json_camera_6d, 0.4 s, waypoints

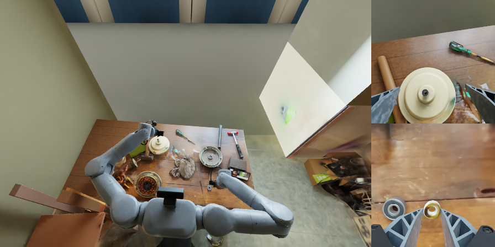R 234 472 1121, 0 56 83, 99 12 -8, 20. L -216 73 1162, 12 8 99, 97 18 -14, 82. Camera 1204, 1 -62 -78
{"right": {"position": [0.234, 0.472, 1.121], "rotation": [0.145, -0.818, 0.557, 0.989, 0.118, -0.084], "gripper": 0.020}, "left": {"position": [-0.216, 0.073, 1.162], "rotation": [0.192, -0.980, 0.055, 0.973, 0.183, -0.138], "gripper": 0.082}}

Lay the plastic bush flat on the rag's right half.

{"right": {"position": [0.234, 0.462, 1.113], "rotation": [0.147, -0.823, 0.548, 0.989, 0.122, -0.081], "gripper": 0.014}, "left": {"position": [-0.216, 0.073, 1.162], "rotation": [0.192, -0.980, 0.055, 0.973, 0.183, -0.138], "gripper": 0.083}}
